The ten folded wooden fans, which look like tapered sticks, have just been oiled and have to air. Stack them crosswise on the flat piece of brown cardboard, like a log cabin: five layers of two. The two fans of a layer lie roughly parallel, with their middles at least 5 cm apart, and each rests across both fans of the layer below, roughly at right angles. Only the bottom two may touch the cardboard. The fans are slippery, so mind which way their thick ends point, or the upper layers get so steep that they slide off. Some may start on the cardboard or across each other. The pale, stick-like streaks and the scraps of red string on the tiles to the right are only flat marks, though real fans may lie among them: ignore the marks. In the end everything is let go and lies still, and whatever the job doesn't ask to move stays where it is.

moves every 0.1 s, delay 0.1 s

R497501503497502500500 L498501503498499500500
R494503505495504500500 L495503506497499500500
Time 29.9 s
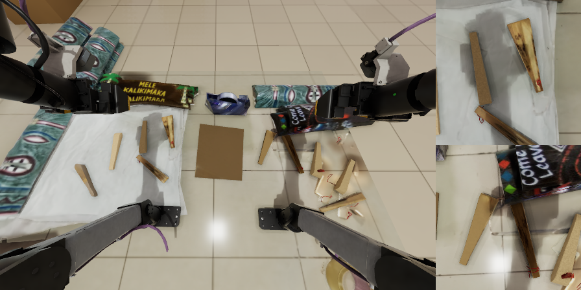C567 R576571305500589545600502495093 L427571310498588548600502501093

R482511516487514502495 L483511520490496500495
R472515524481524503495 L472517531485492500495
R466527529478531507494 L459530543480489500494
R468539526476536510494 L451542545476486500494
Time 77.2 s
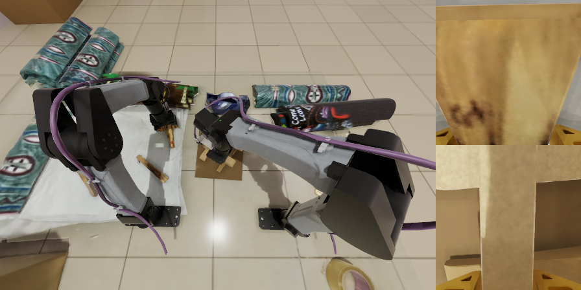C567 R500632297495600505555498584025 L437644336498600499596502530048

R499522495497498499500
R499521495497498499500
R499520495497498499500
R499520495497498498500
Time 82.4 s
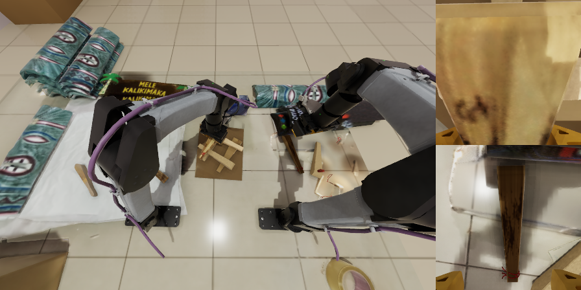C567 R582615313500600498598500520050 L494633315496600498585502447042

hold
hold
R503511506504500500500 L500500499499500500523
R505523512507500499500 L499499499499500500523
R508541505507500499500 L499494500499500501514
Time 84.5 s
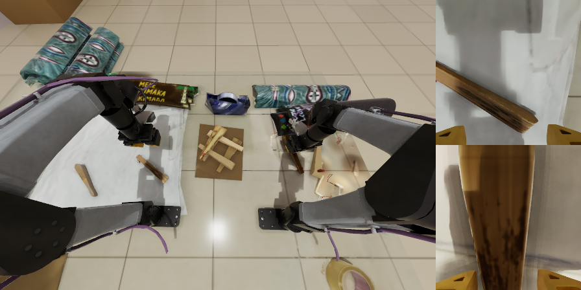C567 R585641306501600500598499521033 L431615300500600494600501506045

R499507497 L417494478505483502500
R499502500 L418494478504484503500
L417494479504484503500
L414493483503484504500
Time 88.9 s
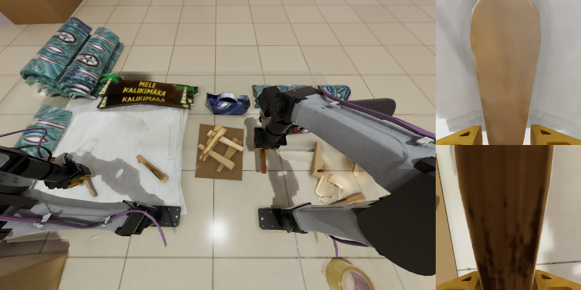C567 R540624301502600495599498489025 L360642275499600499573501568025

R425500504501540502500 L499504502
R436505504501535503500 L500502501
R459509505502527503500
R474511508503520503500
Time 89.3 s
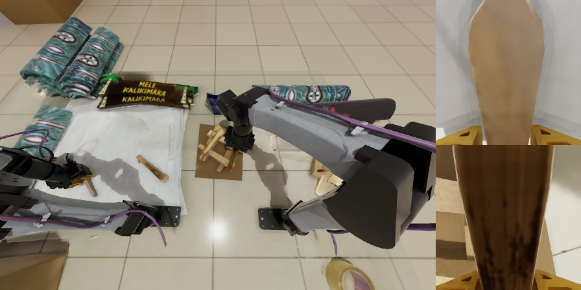C567 R515626299502600494591496458025 L359643275498600499574502567025

R484510509503513504500
R489510509503508503500
R493511506502506503500
R495512503501504502500
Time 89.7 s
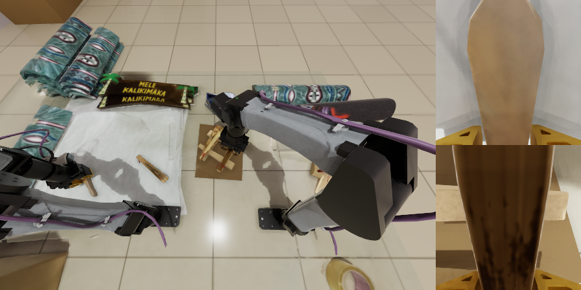C567 R513628300501600495586497450025 L359643275498600499574502567025

R496510502500503502500
R495508503500503502500
R495506504
R495505503
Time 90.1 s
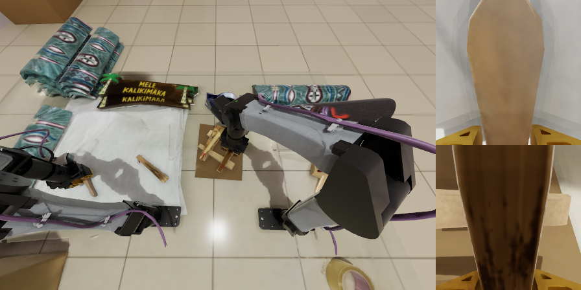C567 R514631300501600495586497449025 L359643275498600499574502567025

R495504503
R495504503
R495504503
R496503502
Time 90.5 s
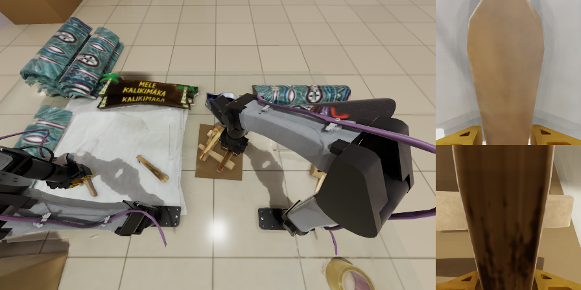C567 R513631300501600495585497448025 L359643275498600499574502567025

R497502502
R498501501
hold
hold
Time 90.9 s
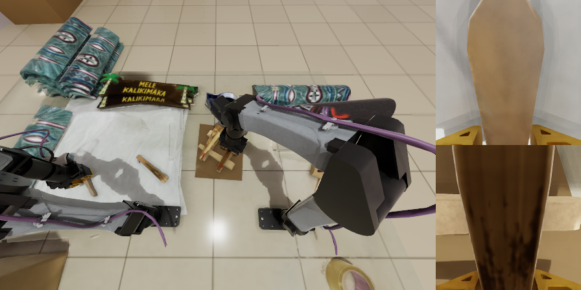C567 R512632301499600495585498447025 L359643275498600499574502567025

hold
hold
R500499500500499499525 L500500500500500500495
R500499500500499499525 L500500500500500500495
R501494500500499500516 L500499500500500500490
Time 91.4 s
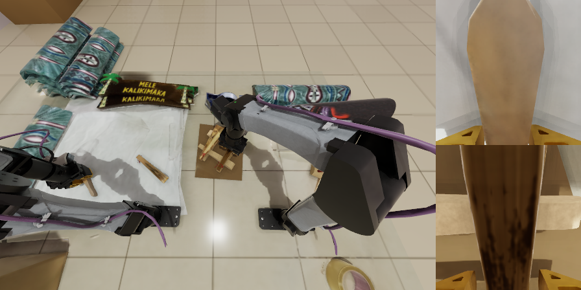C567 R512632301499600495585498447041 L359643275498600499574502567021

R500488500 L500499500500500500490
R501470500 L500499500500500500491
R501453500 L500499500500500500495
R510444499501501500500 L500494500500500500495
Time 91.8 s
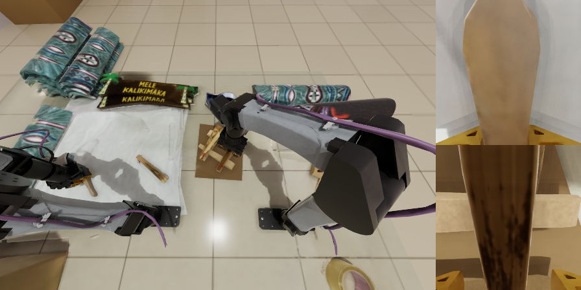C567 R512628302499600496585498447049 L359643275498600499574502567018

R522444494500502499500 L500490500500500500495
R549457487499506499500 L501472500500500500505
R568466485500509499500 L501454500
R583476481501511499500 L507438504
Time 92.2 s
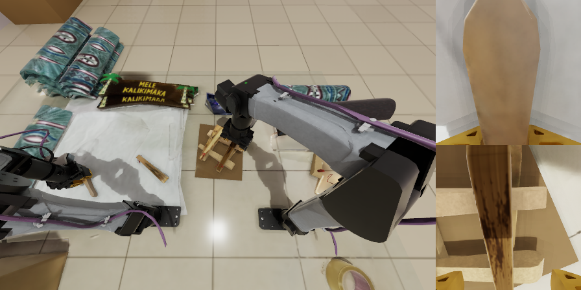C567 R518618302498600496581499442049 L360642275501600498574501567018

R588485476500510499500 L513428507
R587490474500508499500 L538436513501498502500
R586491473501507499500 L558450519500497501500
R583491469501506498500 L578469523499495499500
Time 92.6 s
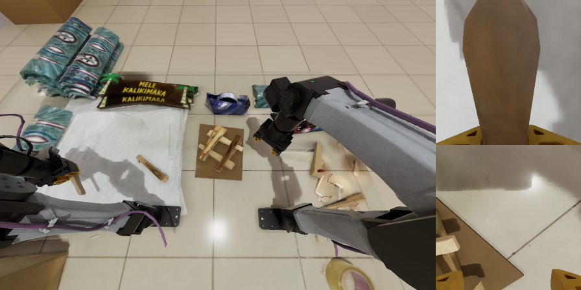C567 R546615297497600496568499427049 L364626277498600499573502568018

R581491466501505498500 L588483521499493498500
R579492462500504498500 L588490519499490498500
R579493460500504498500 L585491519500488500500
R577494456500503498500 L583491519501487501500
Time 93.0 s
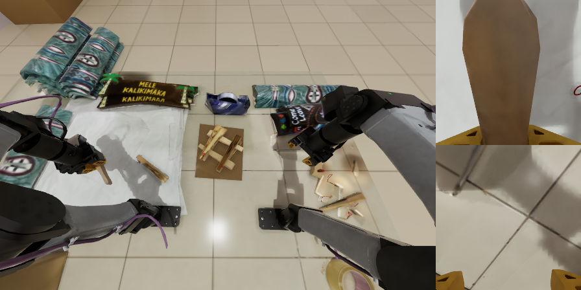C567 R578614286496600498551501414049 L395622286501600496574502567018

R575494454500502498500 L583492517501486501500
R573494451500501497500 L583492515501485501500
R572494451499501497500 L584493514501484500500
R573494452499500497500 L584493512501483500500
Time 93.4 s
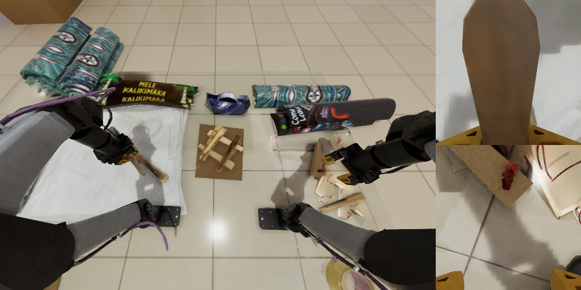C567 R602615270495600500535502406049 L423621293499600496572504569018

R577493454499501497500 L584494510502482499500
R569492457500500496500 L584494509502482499500
R561491462500499495500 L584494510502481499500
R541491475500496495500 L585493515502482498500
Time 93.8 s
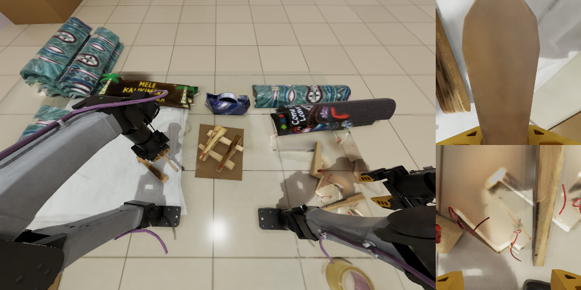C567 R622615257493600500525502403049 L448621294498600494569505572018

R527491485499495495500 L587491518504482497500
R514491493499494495500 L587491518505483497500
R510491496499495495500 L587492516505484496500
R509491498499495495500 L574497515506486495500
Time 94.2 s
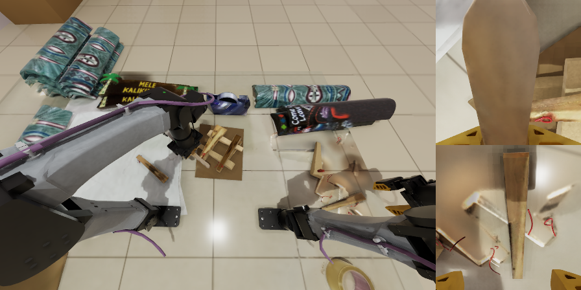C567 R629615252494600501525503403049 L475622297497600493562508578018

R509491498499496495500 L561502513506487494500
R509491498499497495500 L539506510505490495500
R509491498499497495500 L526508509505493495500
R507493498499498496500 L517506508504495495500
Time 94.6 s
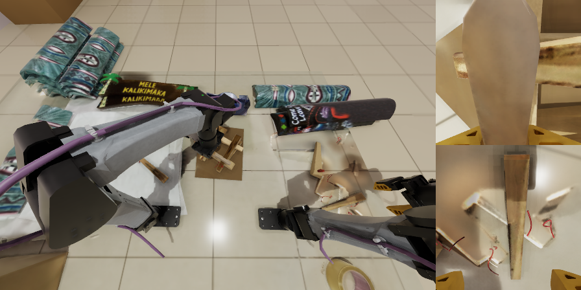C567 R629615252495600501527502404049 L490625298498600494555506583018

R504495498499498497500 L513506506504497496500
R502497498 L510507502502499497500
R502498499 L508508500
R502498499 L508505500
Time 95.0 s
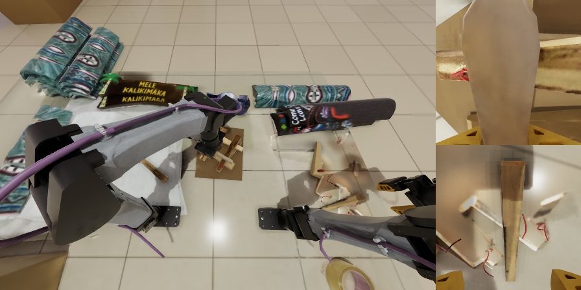C567 R630614252497600500530501404049 L491628300499600495552505585018

R501498500 L508504500501500498500
R501498500 L508502500
R500498500 L508501501
R500498500 L508500501502500498500
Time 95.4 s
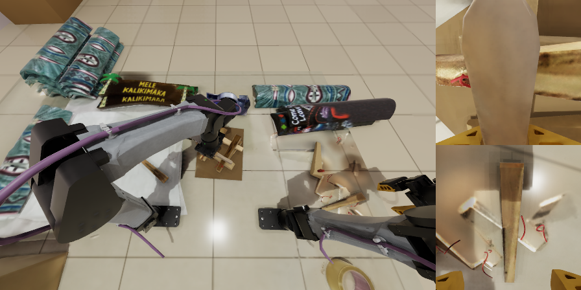C567 R631614252497600500530500405049 L491629299499600495552505585018

L508499500502501497500
L508499500502501498500
L508499500502501498500
L507498501
L505498502
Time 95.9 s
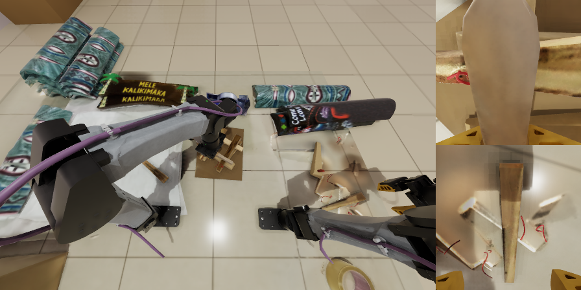C567 R631614252497600500530500404049 L492629299499600495553504585018

L503498502
L502499501
L502499500
L501498500
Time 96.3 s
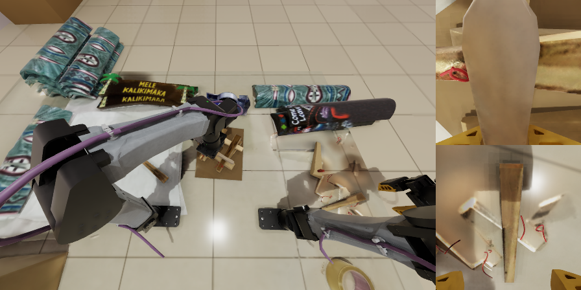C567 R631613252498600500530500404049 L493629300500600496553503585018

hold
hold
hold
R506513501501501497500 L500498500500500499525
R512525503502501494500 L500498500500500499525
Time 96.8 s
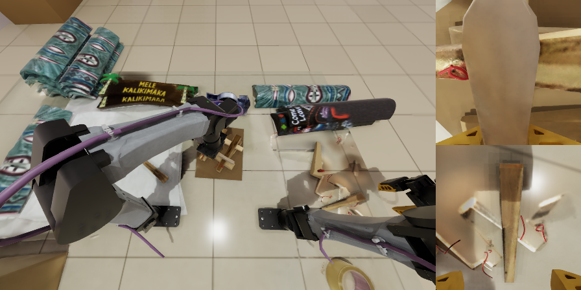C567 R631613252498600500530500404049 L493629299500600496553503585023

R503544499502501495500 L500493501500500500515
R491556495501502497500 L500488501
R483556493500502499500 L499470501
R483550494500502499500 L497455499
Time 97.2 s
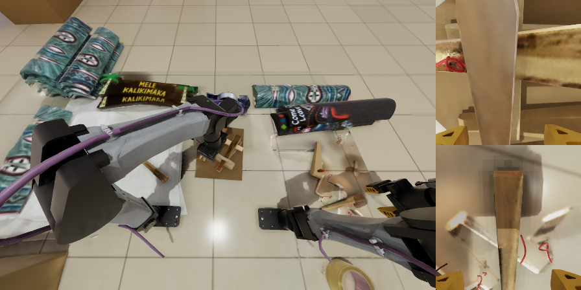C567 R629626251501600501529500404049 L494628300502600497553502585042

R490540496500501499500 L483456494
R493534497500501500500 L468464489498500503500
R496527498 L440479483496501504500
R494526498500501502500 L420488484497502504500
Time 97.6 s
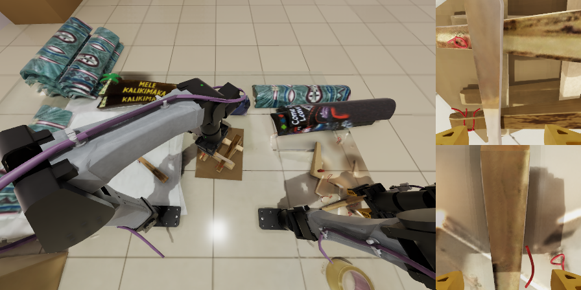C567 R626636249502600501528500404049 L493616301504600500552498585042

R491525498499501505495 L404497482496504505500
R487526497498501507495 L402499481497507505500
R486524497498500508490 L404499481497509504507
R486521497498500507490 L405500480497511504507
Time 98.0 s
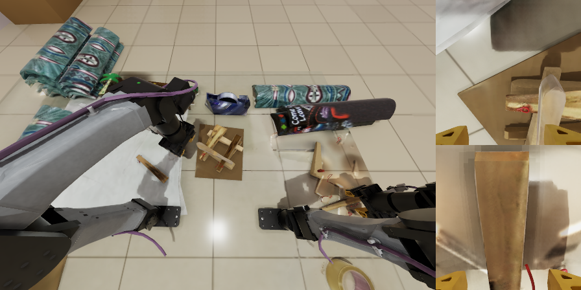C567 R627639249504600501528500404044 L464614299503600500548498588043

R487517497499500507490 L406501479497512504506
R487517497499500507493 L408501478497514504500
R487516497498500507500 L420501479497515504500
R486516498499500507500 L431501480496516504500
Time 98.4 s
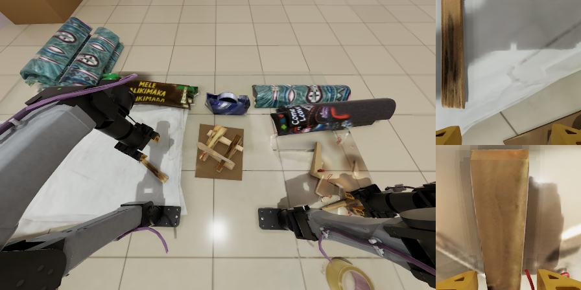C567 R626640249503600501527500404032 L433613297502600502547498588050

R488514498499500506500 L456502483496515503500
R492508499499500504500 L473502486496513503500
R497503500 L487501490496510502500
L492501492496507502500
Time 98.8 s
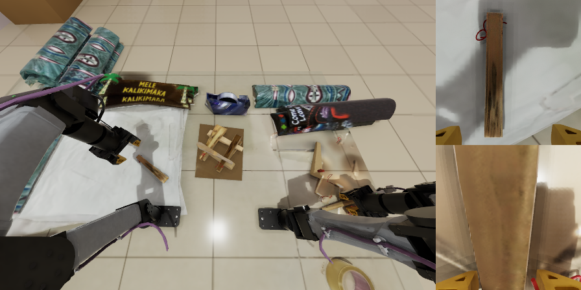C567 R623644248498600500527500404031 L419613294500600502556498583050

L494501492496504501500
L494502493496503501500
L494501493496502501500
L495501493496501501500
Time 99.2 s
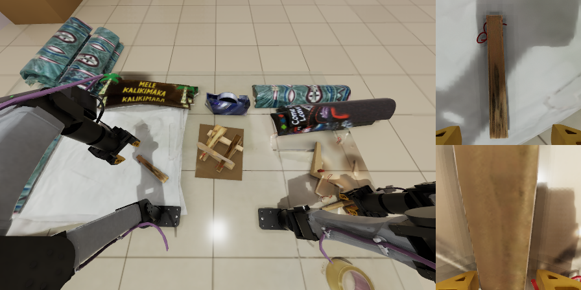C567 R623644248498600500527500404031 L419613294500600502558498581050

L496501493496500501500
L497500495497500501500
L498500497
hold
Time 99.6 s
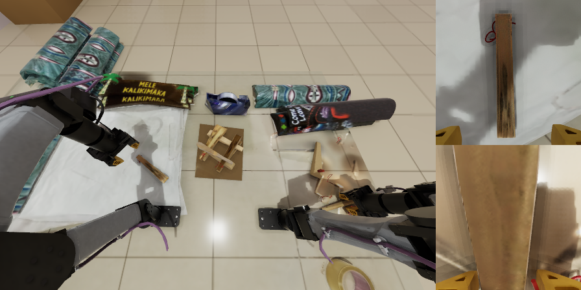C567 R623644248498600500527500404031 L418614292499600499559501581050

hold
hold
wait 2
R500500500500500500495 L500511506504500501500
R500500500500500500495 L500524510506500502500
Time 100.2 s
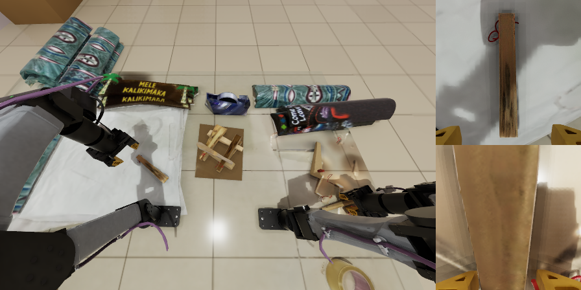C567 R623644248498600500527500404030 L417614292499600498559502581050

R500499500500500500490 L510541503506500502500
R500499500500500500490 L521551497507500502500
R500499500500500500490 L526549494507499502500
R500499500500500500495 L525542496509498502500
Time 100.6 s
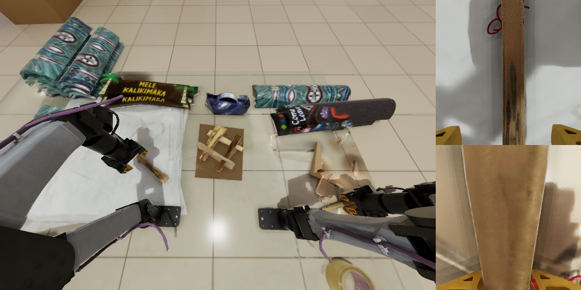C567 R623644248498600500527500404023 L423629286500600494561505579050

R500494500500500500495 L514534503509497502500
R500489500500500500495 L508529506508497502500
R500471501500500500505 L503522510507497502500
R499453501 L502519509506498501500
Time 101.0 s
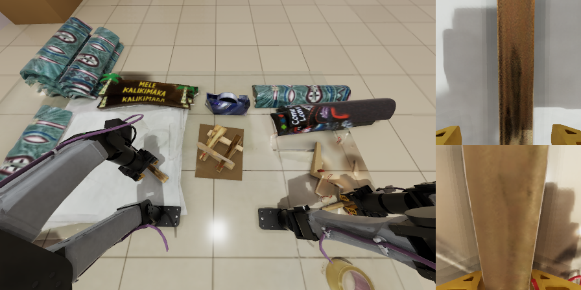C567 R623643248497600500527500404023 L427637284499600496559504580050

R494436508500496499500 L502518505503499501495
R485428515501492498500 L503518501501499500495
R461438531500481500500 L503514501501499500490
R440452542499473503500 L503510502502500500490
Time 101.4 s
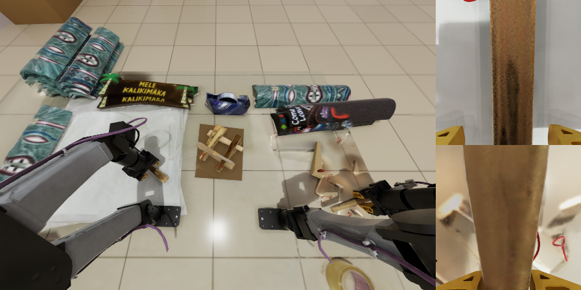C567 R622626254501600501535500407023 L427642284499600496559504581043

R424470550498465504500 L502507503503500501490
R421481551498463503500 L503506502503500501493
R420489548498462503500 L503506501
R420494544497463503500 L503506501
